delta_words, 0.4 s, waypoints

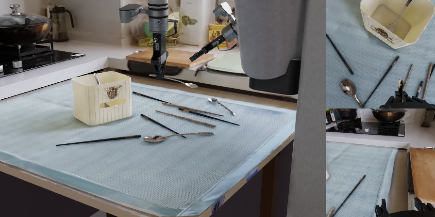R 122 375 1736, -76 60 26, 32 0 95, 63. L -11 353 1367, 2 100 9, 32 -10 94, 7. Camera 511, 0 32 95, 100 1 0

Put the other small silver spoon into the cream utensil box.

L left 139 up 73 away 66 tipaway 11 cw 12 tipleft 19 close 7
